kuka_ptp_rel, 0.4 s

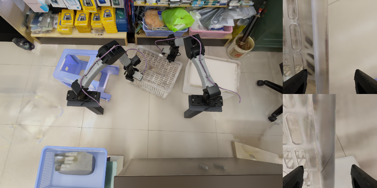R joints 22 170 116 -37 0 -45, 435 -223 239, -1 0 -100, 92 -39 -1, 57. L joints -47 155 78 -8 13 66, 238 88 245, -11 -21 -97, -92 40 2, 56. Camera -284 -1 1507, 29 2 -96, 4 -100 -1

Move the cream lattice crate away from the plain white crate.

R: PTP_REL {A1 -0.03, A2 0.60, A3 0.31, A4 0.32, A5 0.00, A6 -0.03}
R: GRIP(55.6)
L: PTP_REL {A1 0.06, A2 0.68, A3 0.38, A4 0.29, A5 0.01, A6 0.07}
L: GRIP(55.8)
